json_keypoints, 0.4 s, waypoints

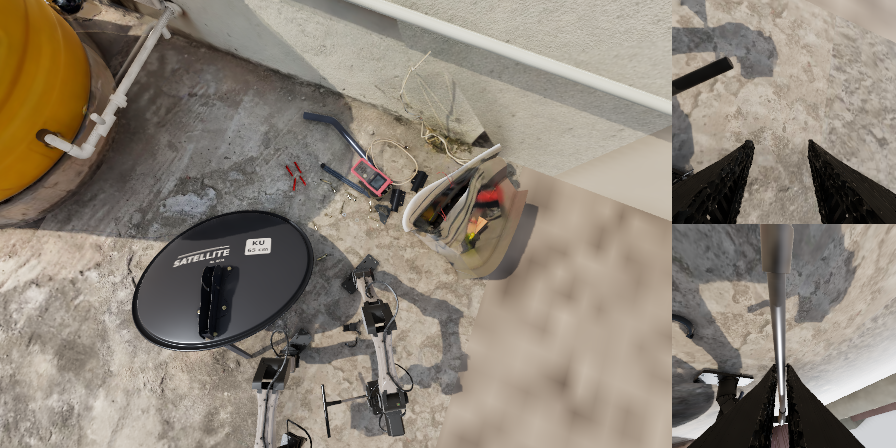R -320 98 170, -2 45 -89, -75 58 31, 12. L -236 374 231, -53 -12 -84, -50 85 20, 57. Camera 95 -166 1301, 12 -12 -99, -74 -68 0
{"right": {"points": [-317.7, 43.7, 277.2, -307.8, 88.5, 165.2, -331.8, 107.0, 175.0]}, "left": {"points": [-172.0, 387.9, 331.6, -254.9, 406.4, 238.5, -216.9, 341.4, 223.4]}}

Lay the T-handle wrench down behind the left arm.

{"right": {"points": [-328.2, 99.2, 253.9, -336.1, 139.5, 140.8, -352.0, 149.8, 147.3]}, "left": {"points": [-184.1, 372.0, 324.2, -272.9, 378.3, 235.2, -228.1, 319.0, 218.8]}}
